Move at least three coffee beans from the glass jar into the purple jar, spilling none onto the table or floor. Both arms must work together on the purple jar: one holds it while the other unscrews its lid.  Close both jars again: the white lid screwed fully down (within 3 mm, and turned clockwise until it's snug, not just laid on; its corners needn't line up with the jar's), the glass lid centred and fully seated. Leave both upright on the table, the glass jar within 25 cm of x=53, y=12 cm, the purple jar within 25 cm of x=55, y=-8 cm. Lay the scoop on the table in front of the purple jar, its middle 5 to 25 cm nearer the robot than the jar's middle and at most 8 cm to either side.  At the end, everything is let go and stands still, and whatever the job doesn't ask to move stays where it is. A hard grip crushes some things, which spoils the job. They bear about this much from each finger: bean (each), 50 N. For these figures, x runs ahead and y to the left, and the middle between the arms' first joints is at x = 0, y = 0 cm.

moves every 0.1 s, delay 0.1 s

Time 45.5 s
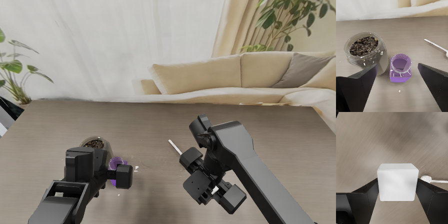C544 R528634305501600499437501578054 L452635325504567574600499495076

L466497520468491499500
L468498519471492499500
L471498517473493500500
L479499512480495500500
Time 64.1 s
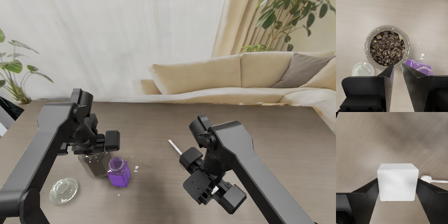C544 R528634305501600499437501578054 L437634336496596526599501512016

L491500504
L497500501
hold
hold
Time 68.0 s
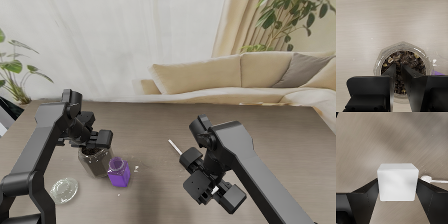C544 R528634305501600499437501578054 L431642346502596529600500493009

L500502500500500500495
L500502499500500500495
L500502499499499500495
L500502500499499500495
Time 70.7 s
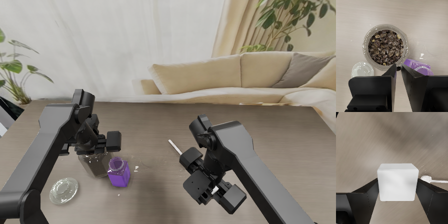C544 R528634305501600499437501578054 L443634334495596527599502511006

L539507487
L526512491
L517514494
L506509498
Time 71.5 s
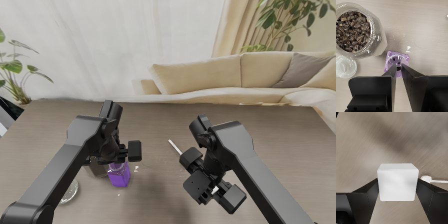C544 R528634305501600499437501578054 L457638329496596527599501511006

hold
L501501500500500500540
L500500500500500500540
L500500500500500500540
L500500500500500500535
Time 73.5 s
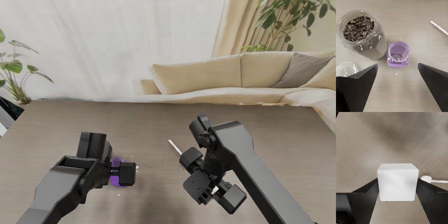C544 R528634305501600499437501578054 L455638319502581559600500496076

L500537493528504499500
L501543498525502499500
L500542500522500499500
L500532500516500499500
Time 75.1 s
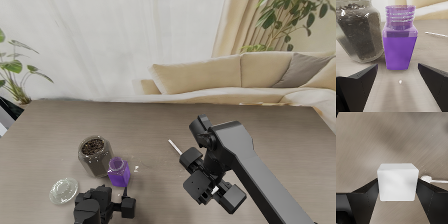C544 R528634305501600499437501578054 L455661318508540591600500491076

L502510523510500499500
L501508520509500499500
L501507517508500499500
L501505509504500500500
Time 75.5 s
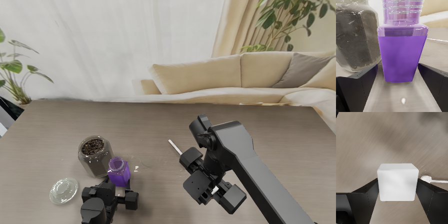C544 R528634305501600499437501578054 L456665327508528596600500491076

L500501503
hold
hold
hold
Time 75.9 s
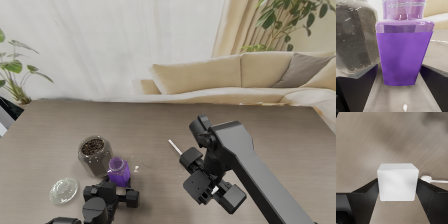C544 R528634305501600499437501578054 L456665328508525596600500491076

hold
L500501500499500500460
L500501500500500500460
L500500500500500500460
L500500500500500500460
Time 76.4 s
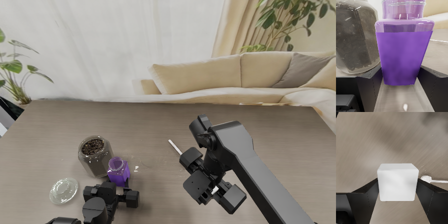C544 R528634305501600499437501578054 L456665328508525596600500491052

L500501500500500500460
L500500500500500500460
L505497496
L510495492
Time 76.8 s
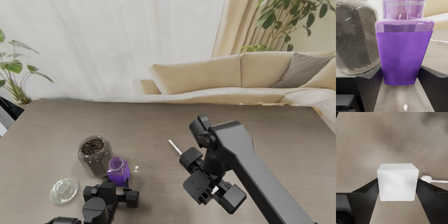C544 R528634305501600499437501578054 L456665328509526596600500491052

L527497485500504500490
L539498481500507500490
L552499482500513500490
L558499484500517499490
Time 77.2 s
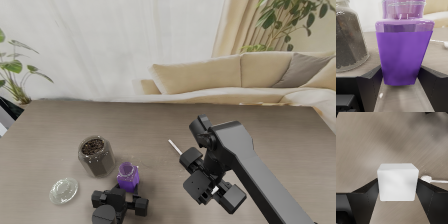C544 R528634305501600499437501578054 L468664322515526595599501484052

L562499485501519499490
L562499485501519500490
L562499485500519500490
L562499484500519500490
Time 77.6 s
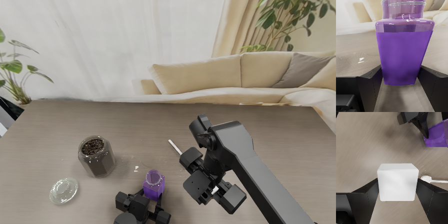C544 R528634305501600499437501578054 L492664315539525589592500460052

L562499484500518500490
L561500484500518500490
L555499487501517500490
L548500488500515500490
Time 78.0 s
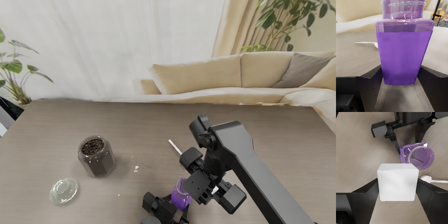C544 R528634305501600499437501578054 L516664308560526576578500438052

L533502492500510500490
L520504495500506500490
L507504498
L503501499
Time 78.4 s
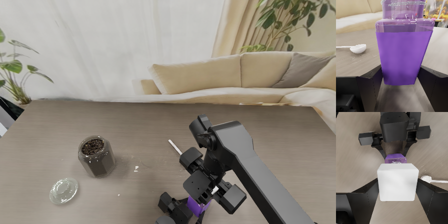C544 R528634305501600499437501578054 L527665305569526568570500429052

hold
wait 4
R500505501
R500510501
R500513501
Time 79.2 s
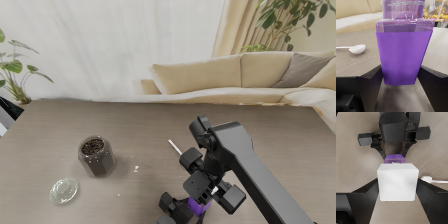C544 R528635305501600499437501578054 L527665305569526568570500428052

R500513500
R500513499
R500513499
R500512500
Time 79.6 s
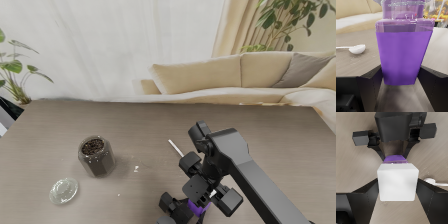C544 R528640305501600499437501578054 L527665305569526568570500428052

R500512500
R500507500500506500490
R500502500500512500490
R500501499499528500490
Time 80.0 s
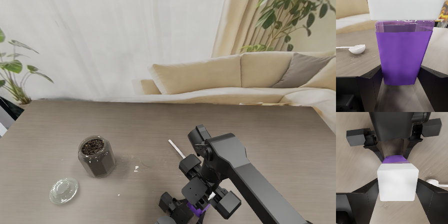C544 R529643305501600500441501580054 L527665305569526568570500428052

R500501499499540501490
R499501499499550501490
R499502499499553501490
R499502499499555501490
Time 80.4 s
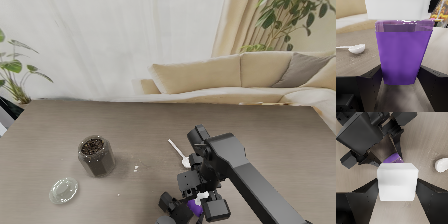C544 R529643305500600499493501600054 L527665305569526568570500428052

R499502499499555501490
R500502500499551501490
R499502500499547501490
R499502500499533501490
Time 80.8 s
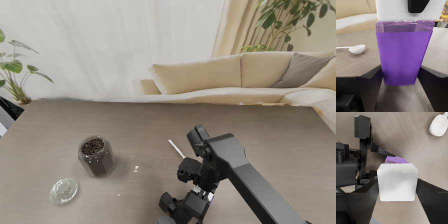C544 R528643304499600500562500579054 L528665305569525567570500428052

R500502500499521500490
R501502500499509500490
R500502500499505500490
hold
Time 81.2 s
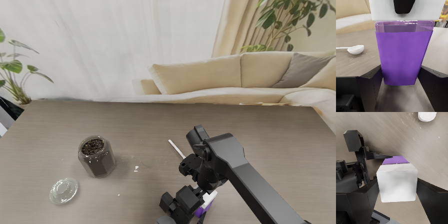C544 R528643304500600499578500562054 L528665304570526567569500427051

hold
hold
hold
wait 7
R500501500500501500524 L500500500500500500529
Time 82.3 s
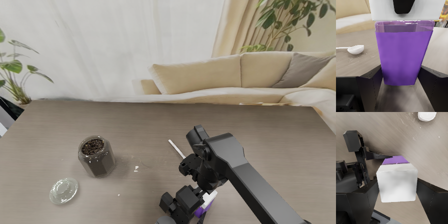C544 R528643304500600499579501562054 L528665304570526567569500427051

R500501500500501501524 L500500500500500500529
R500502501500501500522 L500500500500500500528
L501500500500501499507
hold
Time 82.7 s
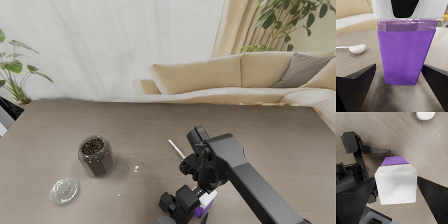C544 R528644304499600499581501559076 L527666305569526568570500428082

hold
hold
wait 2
R500490499501500501500 L493494493497500503500
R500479499502500501500 L486490485494500507500
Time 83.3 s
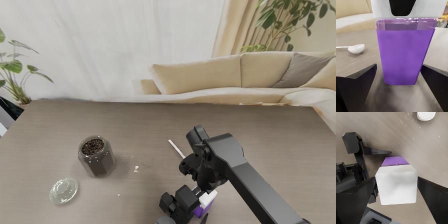C544 R528644304499600500580501560076 L527665304570526567569500428079

R497473513509501503500 L471487481490497510500
R494473526513501505500 L460484480488494511500
R489485546519502507500 L446484487488488509500
R486497558522503508500 L438486493490484506500
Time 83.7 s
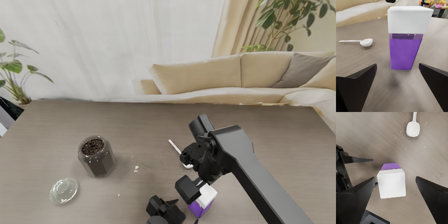C544 R527634311495599513581497559076 L515659297562543566573500432079

R485511562519503507500 L435486497491482505500
R486519560514503506500 L435487497491482505500
R487529555508503503500 L435488499492481505500
R488535551504503502500 L435490501492481504500
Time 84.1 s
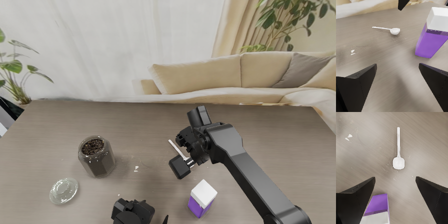C544 R521640335488593536583490554076 L489653297540556572588499452079

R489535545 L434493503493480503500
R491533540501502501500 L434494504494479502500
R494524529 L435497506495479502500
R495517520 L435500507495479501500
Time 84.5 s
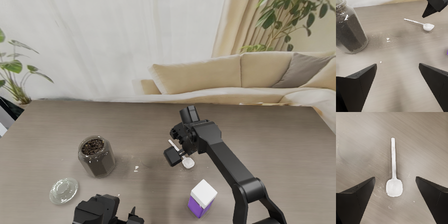C544 R517654351487592538585490552076 L463650299516564575598499479079

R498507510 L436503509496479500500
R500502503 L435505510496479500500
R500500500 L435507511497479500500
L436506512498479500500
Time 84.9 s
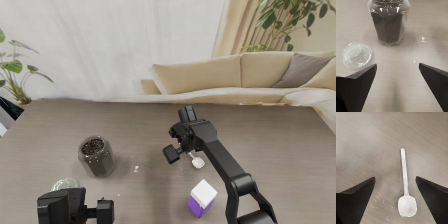C544 R517658355487592538585490551076 L437651303494569572600499509079

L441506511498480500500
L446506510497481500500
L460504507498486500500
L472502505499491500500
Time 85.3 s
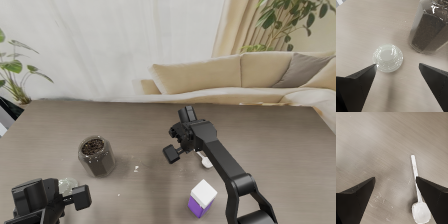C544 R517658355487592538585490551076 L415654308475571566594501535079

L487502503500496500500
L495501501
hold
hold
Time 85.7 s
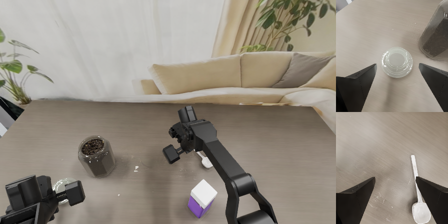C544 R517658355487592538585490551076 L409654309471571564592501540079

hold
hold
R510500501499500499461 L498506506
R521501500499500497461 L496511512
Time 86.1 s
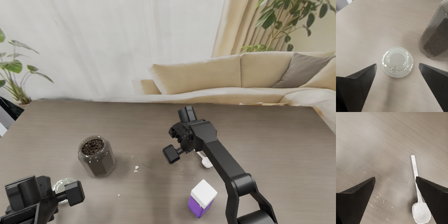C544 R517657355487592538585490551069 L409655309471571564592501540079

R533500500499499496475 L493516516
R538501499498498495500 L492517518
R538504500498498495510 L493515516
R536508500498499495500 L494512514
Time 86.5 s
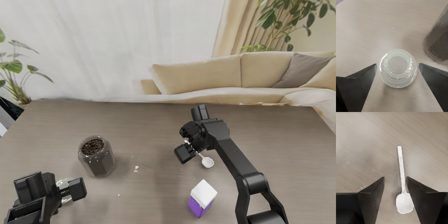C544 R530658355492593536584487553037 L407661315472571564592501540079

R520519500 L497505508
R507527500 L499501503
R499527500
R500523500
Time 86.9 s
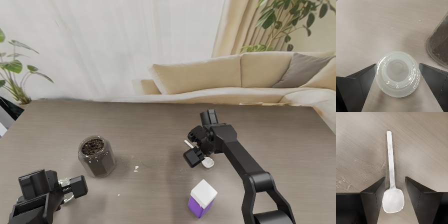C544 R537665355495594535583485554036 L406663318472571564592501540079

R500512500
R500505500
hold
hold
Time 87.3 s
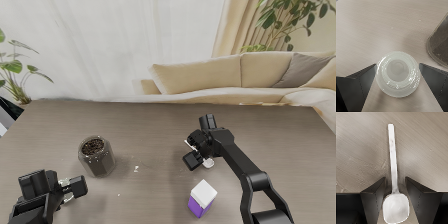C544 R537669355495594535583485554036 L406663318472571564592501540079

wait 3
R500500500500500500492 L500500500500500500492
R500500500500500500492 L500500500500500500492
R500500500500500500485 L500500500500500500485
R500500500500500500485 L500500500500500500485
R500500500500500500488 L500500500500500500485
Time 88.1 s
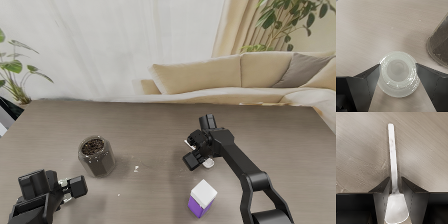C544 R537669355495594535583485554015 L406663318471571564592501540062

R500500500500500500494 L500500500500500500485
R500500500500500500495 L500500500500500500485
R500500500500500500494 L500500500500500500485
R500500500500500500495 L500500500500500500492
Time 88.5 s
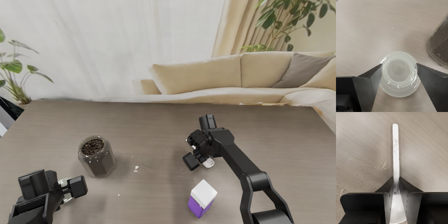C544 R537669355495594535583485554007 L406663318471571564592501540057

R500500500500500500495 L501500500500500500492
R500494500 L500489500500500500492
R500488499 L500479500
R500483500 L502462503
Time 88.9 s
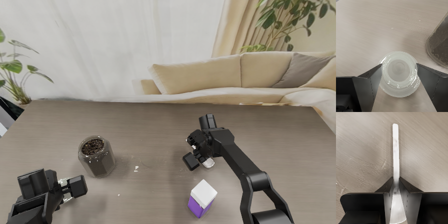C544 R537668355495594534583485554007 L406661318472572564592501540057

R500482500 L504451504
R500485500 L506442506
R500485500 L507440507
R500492500 L507444507
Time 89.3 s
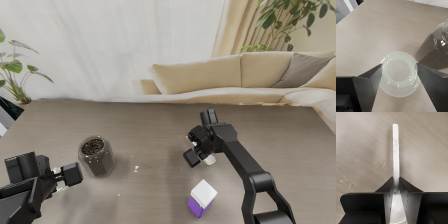C544 R537662355495594535583485554007 L408642320472572564592501540057

R500496501 L506450505
L505465503
L503475503
L501488502
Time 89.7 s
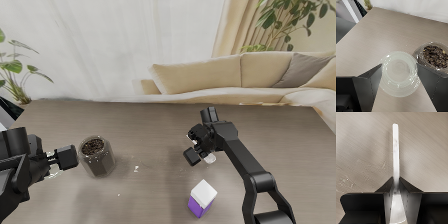C544 R537661355495594535583485554007 L410625322471571564592501540057

L500496501
hold
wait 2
R510500494500499500494 L507500507501503500490
R519500488500498500494 L513500514500505500490
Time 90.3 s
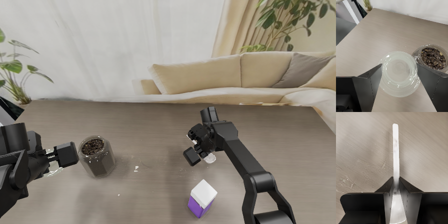C544 R537661355494594535583485554007 L410623323472571564592501540057

R533501479500496500494 L523499524500509500490
R542501472500495500494 L528498531500511500490
R550501467499494500494 L531499535501512500490
R553501465499494499494 L532499536501512500490
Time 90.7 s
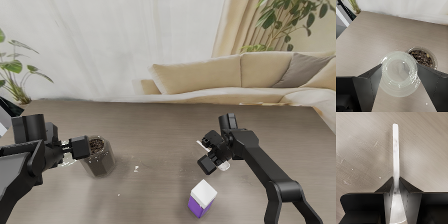C544 R551660345492594534580486558007 L420623332479571567596501529057

R553501465500493499494 L529501533500512500490
R554502465500493499494 L527502530500511500490
R551501462500493500494 L516507518500506500490
R549501459500493500494 L508512508
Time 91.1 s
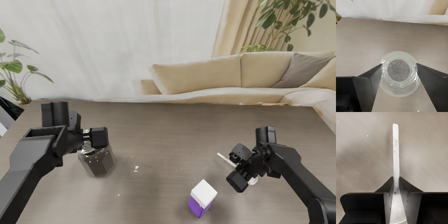C544 R573660331489594533575486565007 L431625344490572569599500513057

R537502451500492500494 L501513502
R528501444500490499494 L500511501
R503502441500489500494 L500510501
R485502441500490500494 L500510501
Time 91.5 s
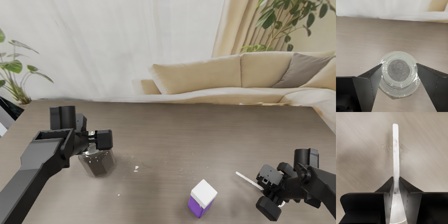C544 R586660311485594531566486574007 L432629345491572569599501512057

R465503446499491500494 L500506500
R458503452500492500494 L500502500
R452502457500493500494
R449502459500494500494
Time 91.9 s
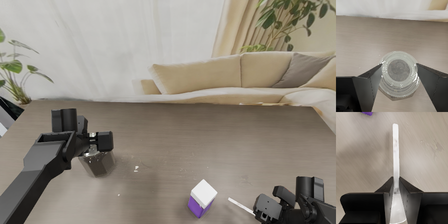C544 R573660290481594530557486581007 L432631346491571570599501512057

R448502460499494501494
R448503460499494501494
R450502462500494500494
R452502463500494500494
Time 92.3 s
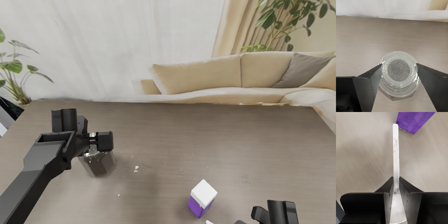C544 R552661275478594528549486586007 L432631346491571570599501512056

R466509473500496500494
R479517482
R492520493
R497519498
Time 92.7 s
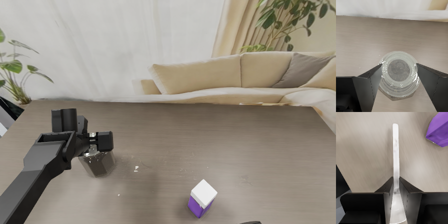C544 R540665265478594527545486588007 L432631346491571570599501512056

R500511500
R500504499
hold
hold
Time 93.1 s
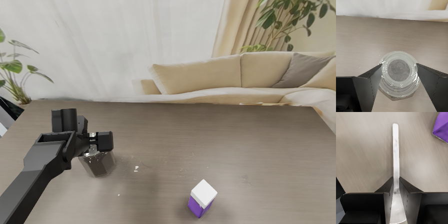C544 R539668265478594527546485588007 L432631346491571570599501512056

R500500500500500500530 L500500500500501500524
R500500500500500500530 L500500500500501500524
R500500500500500500525 L500500500500501500518
hold
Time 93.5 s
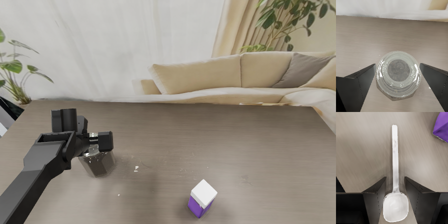C544 R539669265478594527545485588036 L432631346491571570599500512082

hold
hold
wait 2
R500488500 L501494494
R500477500 L502488487
